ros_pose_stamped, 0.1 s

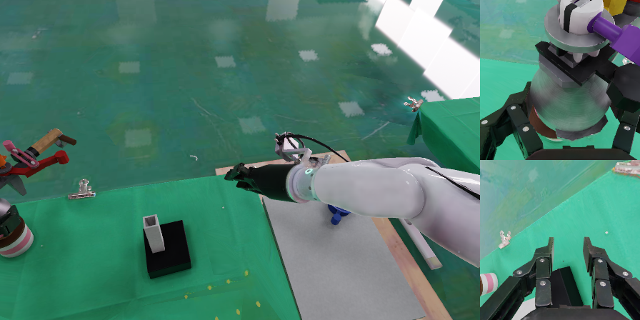R 645 -168 181, 62 36 -70, -28 -73 -62, 34. L 655 377 145, 83 15 -54, 19 -98 1, 80. Camera 220 -48 763, 63 -19 -75, -20 -98 7
right_pose: {position: {x: 0.6450, y: -0.1683, z: 0.1806}, orientation: {x: -0.889, y: 0.240, z: -0.276, w: 0.275}}
right_gripper: {position: 0.0342}
left_pose: {position: {x: 0.6550, y: 0.3772, z: 0.1447}, orientation: {x: -0.872, y: -0.086, z: -0.480, w: 0.039}}
left_gripper: {position: 0.0800}

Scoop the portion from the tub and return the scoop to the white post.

right_pose: {position: {x: 0.6450, y: -0.1683, z: 0.1805}, orientation: {x: -0.889, y: 0.240, z: -0.276, w: 0.275}}
right_gripper: {position: 0.0338}
left_pose: {position: {x: 0.6620, y: 0.3931, z: 0.1457}, orientation: {x: -0.872, y: -0.104, z: -0.475, w: 0.051}}
left_gripper: {position: 0.0663}
